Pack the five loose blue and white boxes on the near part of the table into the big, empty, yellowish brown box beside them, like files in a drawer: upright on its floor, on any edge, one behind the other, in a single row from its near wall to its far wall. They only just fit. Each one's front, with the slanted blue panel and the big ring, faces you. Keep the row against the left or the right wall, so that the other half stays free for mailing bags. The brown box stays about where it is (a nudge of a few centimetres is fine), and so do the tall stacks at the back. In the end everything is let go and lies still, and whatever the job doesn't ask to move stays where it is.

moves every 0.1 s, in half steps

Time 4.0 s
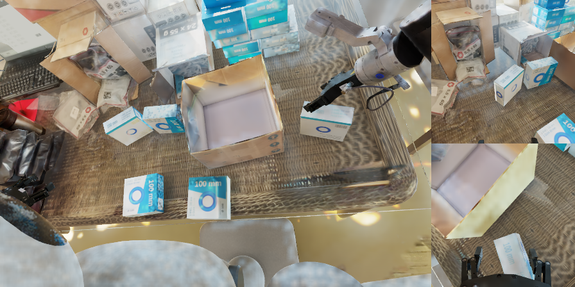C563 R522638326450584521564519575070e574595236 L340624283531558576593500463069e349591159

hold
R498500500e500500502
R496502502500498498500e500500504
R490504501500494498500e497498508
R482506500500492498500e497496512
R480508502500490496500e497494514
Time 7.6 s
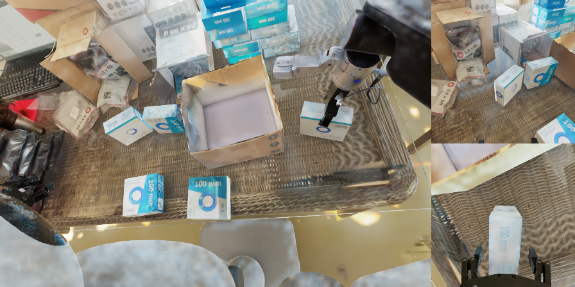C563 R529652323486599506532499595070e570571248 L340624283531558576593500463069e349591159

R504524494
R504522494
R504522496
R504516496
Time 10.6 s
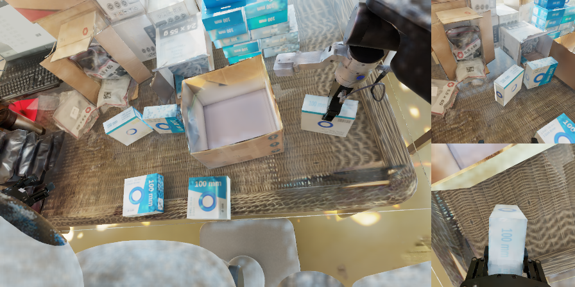C563 R530648322487599506532499595046e570570247 L340624283531558576593500463069e349591159

R512498523513492493490e500500498
R524494548525484486490e502500496
R532484569536476481490e503500494
R533472587544468476490e503500492
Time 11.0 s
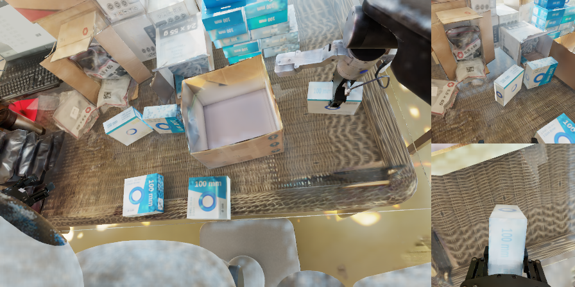C563 R535645334496597525517476596046e570570246 L340624283531558576593500463069e349591159

R526456599553460472490e505500490
R509438605557452473490e505500488
R489422601559446471490e505500486
R464410591561440471490e505502486
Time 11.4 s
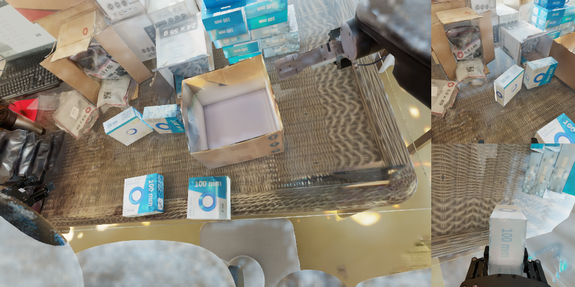C563 R536630356499578563474439575046e571570244 L340624283531558576593500463069e349591159

R438406571557434473490e505502484
R416408545553432472490e505502484
R400418516546430474490e505502484
R391436487538428475490e505504484
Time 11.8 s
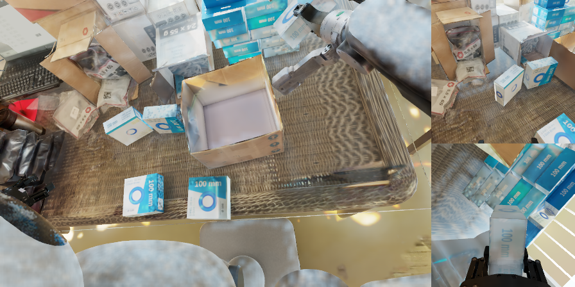C563 R520614364478555580438428531046e572570241 L340624283531558576593500463069e349591159

R395454465532430475490e505504484
R402476445524434476490e505504486
R415494435516440479490e505504486
R432506430510448481490e503504488
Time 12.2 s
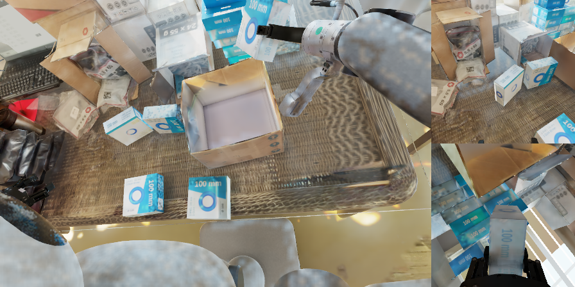C563 R497608352446547569422441479046e573571238 L340624283531558576593500463069e349591159

R448512433506456482490e503504490
R463514443501464486490e503504492
R478514458501476490490e503502494
R488508475501486494490e500502496
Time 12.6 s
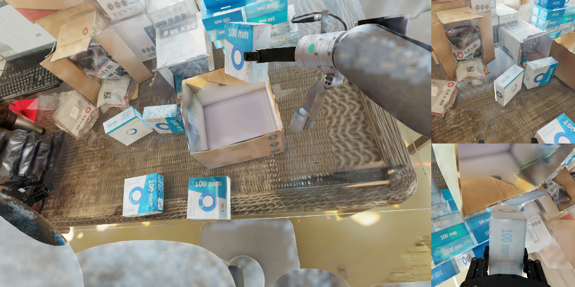C563 R491610343437552558423449461046e573572237 L340624283531558576593500463069e349591159

R495504488e500502498
hold
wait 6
R500500502e500498502
R493496507504494494490e495490510
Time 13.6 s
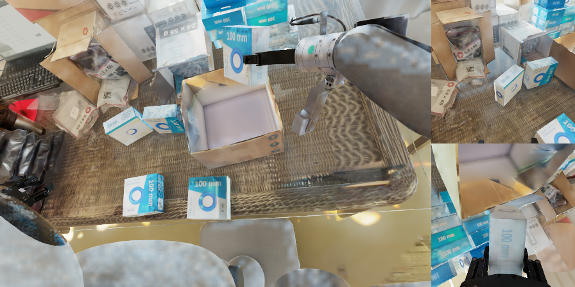C563 R490611341436553555424451458046e573571237 L340624283531558576593500463069e349591159

R487492513511488489490e490478521
R477488516516480481490e485468531
R472488520518474475490e479458538
R462488519521468470490e470450548
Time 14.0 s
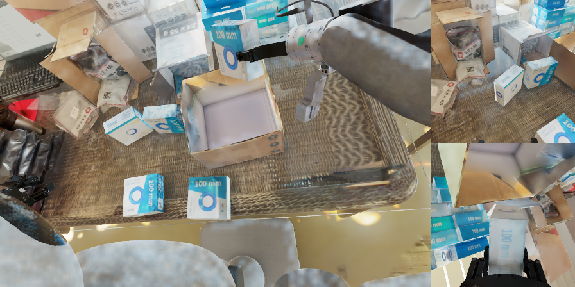C563 R486608345435555552426467441046e570565243 L340624283531558576593500463069e349591159

R458494517521462464490e462444551
R455498512520456460490e453440554
R457502508518454455490e445438556
R459508505516454449490e435438555
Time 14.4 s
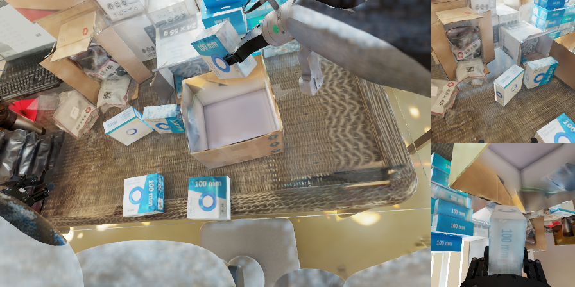C563 R478608346437566541440493420046e562555253 L340624283531558576593500463069e349591159

R466512503513452445490e427440554
R474514502509452443490e419442551
R482514502507456442490e416448547
R492514501505462440490e414454541
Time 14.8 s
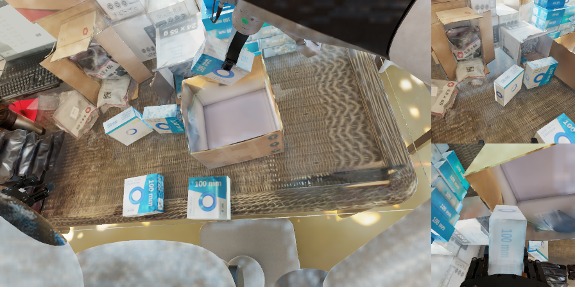C563 R474612346460588527477519405046e545543264 L340624283531558576593500463069e349591159

R500508504505466442490e413458535
R501500506503470444490e413464529
R507492509503476446490e416470523
R507486509502482450490e424476518
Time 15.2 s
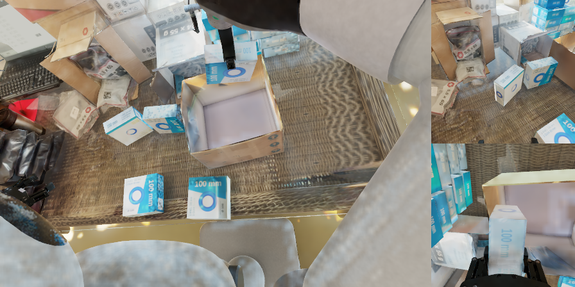C563 R476612347492597523505524403046e529536269 L340624283531558576593500463069e349591159

R505484508504486458490e433482512
R501482508503490466490e445488509
R504486504502492474490e459492507
R500490504503496486490e476494502
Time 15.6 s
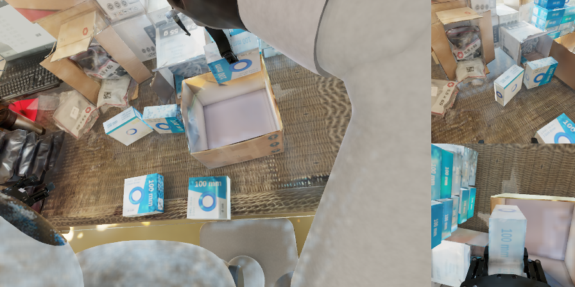C563 R477609348511596525516523404046e520534271 L340624283531558576593500463069e349591159

Re490498501
R502496502
hold
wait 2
R500510502
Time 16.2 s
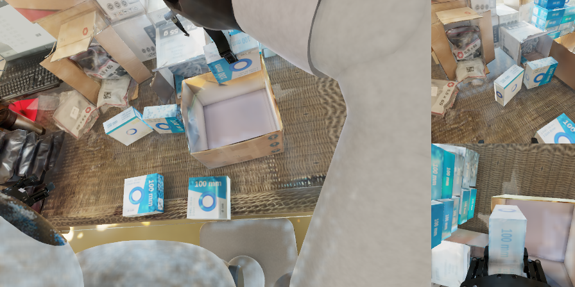C563 R477609348513596525517523404046e519534271 L340624283531558576593500463069e349591159

R500524504
R500534502
R500534500e486498503
R502534500e486496501
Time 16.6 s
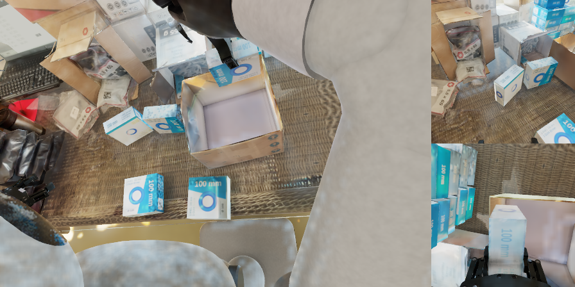C563 R477614349512596525517523404046e518535272 L340624283531558576593500463069e349591159

R504530502
R502522500
R500528498
R500530500
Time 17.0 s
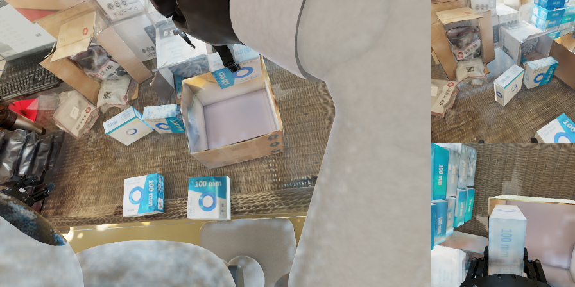C563 R477618349513596526517524404046e517536273 L340624283531558576593500463069e349591159

R502536500
R502536500
R502536500
R502536500
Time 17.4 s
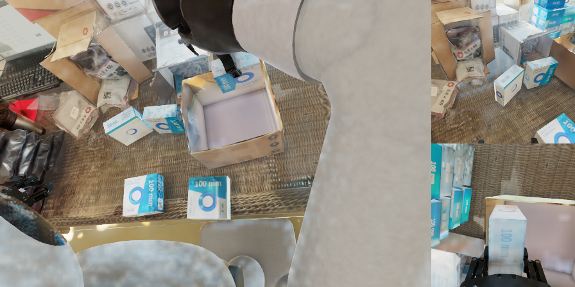C563 R477624350513596526517524404046e517538275 L340624283531558576593500463069e349591159

R504526498
R504526498
R504530500
R502536500
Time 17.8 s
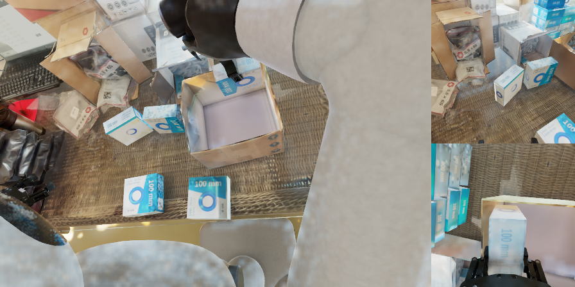C563 R477629350513596526517524404046e517540277 L340624283531558576593500463069e349591159

R502536500
R502536500
R502536500
R502526498e507520513
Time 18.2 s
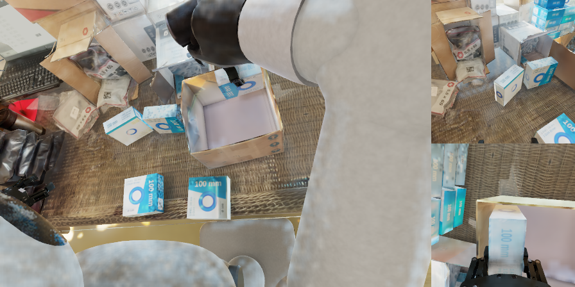C563 R477635351513596526517524404046e517543279 L340624283531558576593500463069e349591159

R502526498e507522513
R500530498498502502490
R500536500
R500534500
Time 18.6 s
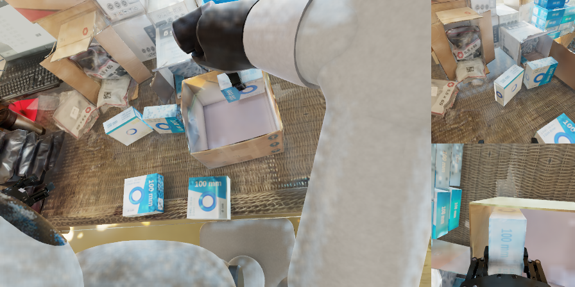C563 R477641351513596526517523404046e518547281 L340624283531558576593500463069e349591159

R500534500
R500534500
R500524500
R504522504
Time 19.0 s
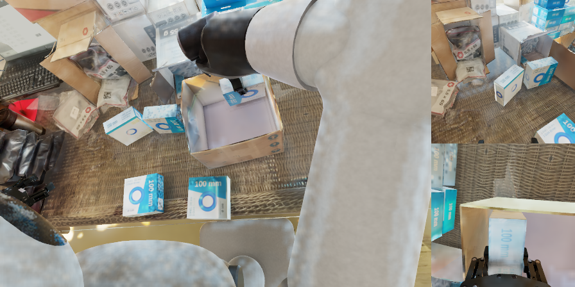C563 R477646351513596525516523404046e518550282 L340624283531558576593500463069e349591159

R505526508
R507532509
R507532509
R505522506
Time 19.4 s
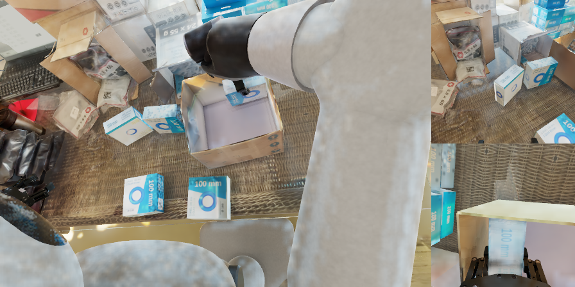C563 R478650353513596525516523404046e518552284 L340624283531558576593500463069e349591159

R505520506
R505520510
R503524506
R502522502
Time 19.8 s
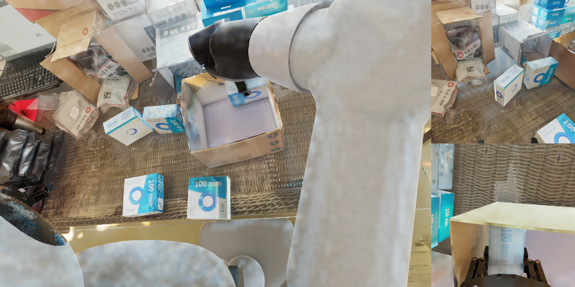C563 R479654355513596525516523404046e517555285 L340624283531558576593500463069e349591159

R502514498498500500514
R502508498498500500509
R502506498500500498507
R500506498
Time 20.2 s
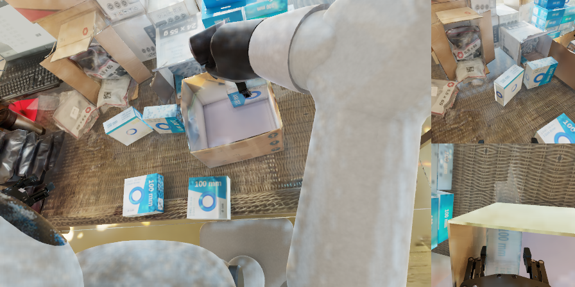C563 R479654355513596525516523404054e517555285 L340624283531558576593500463069e349591159

R500506496
R500506496
R501494494
R499480492
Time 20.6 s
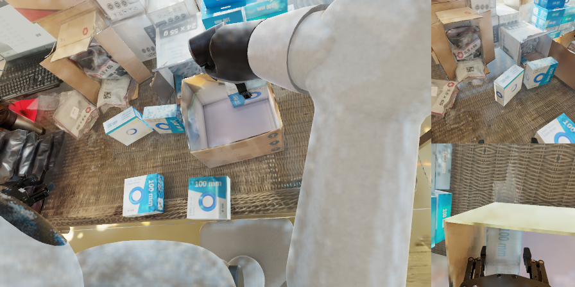C563 R479654354513596525516523404054e517555285 L340624283531558576593500463069e349591159

R497468494
R496466496
R494466496
R495468494
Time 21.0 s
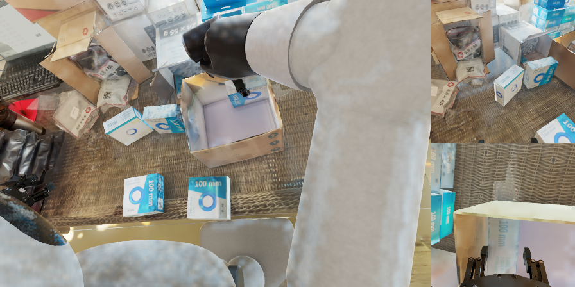C563 R478649353514596525516522404054e517551284 L340624283531558576593500463069e349591159

R496468498
R498468500
R500466502
R498464502
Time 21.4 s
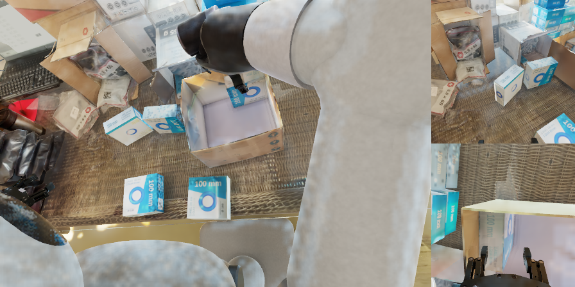C563 R478643352514596525516522404054e517548282 L340624283531558576593500463069e349591159

R498464504
R498464504
R498470504
R498470504500500502516
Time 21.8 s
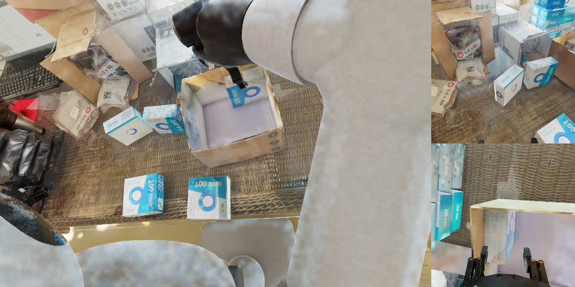C563 R478638352514596524516522404056e518545280 L340624283531558576593500463069e349591159

R498468502500500502516
R498464504502500500511
R498474502
R498486504
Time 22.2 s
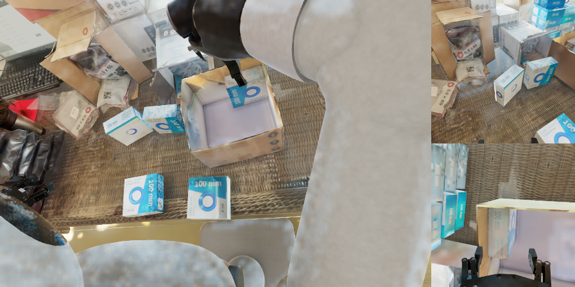C563 R478633352513596524516522404069e518544279 L340624283531558576593500463069e349591159

R496494502
R498496502
R498496500
R498496500
hold
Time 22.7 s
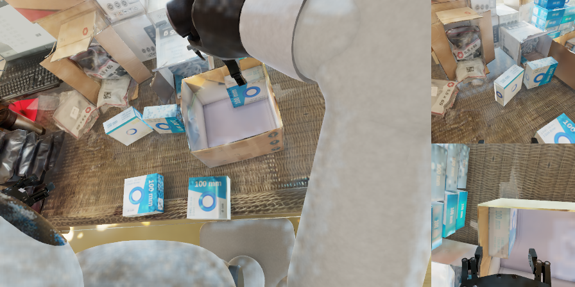C563 R478632352513596525516522404069e518543279 L340624283531558576593500463069e349591159

hold
hold
R504496500500500502500e506500499
R516490503499504506500e525502494
R532478505499508514500e547504488
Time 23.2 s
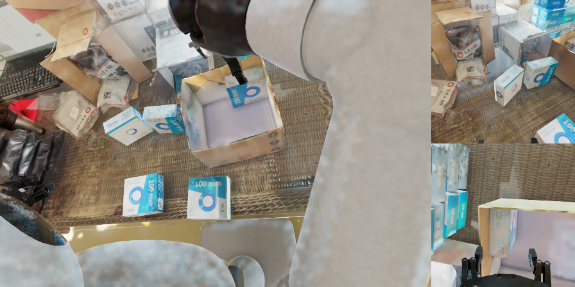C563 R480631353511596524514523404069e521544278 L340624283531558576593500463069e349591159

R550470504498514520500e570506480
R566460506500518526500e589512471
R578454505501520532500e604518461
R588448500503522534500e611526449
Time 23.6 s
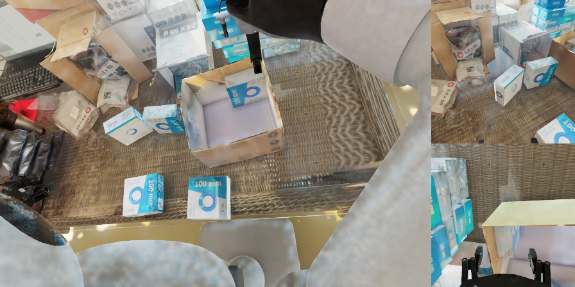C563 R493623353496597524498524403069e538547272 L340624283531558576593500463069e349591159

R599446494503522536500e614536439
R605446489505524539500e610546429
R612448485507524541500e605554419
R610452477509524539500e594562414
